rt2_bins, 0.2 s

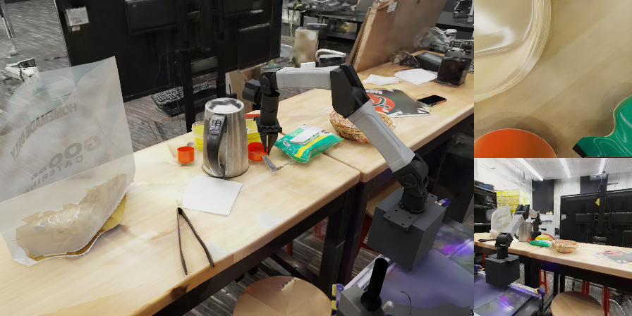R 454 115 31, 7 2 -100, -62 -78 -6, 6. Camera -287 938 679, 63 -58 -52, -68 -73 0

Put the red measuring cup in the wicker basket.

0 121 122 147 129 131 128 255
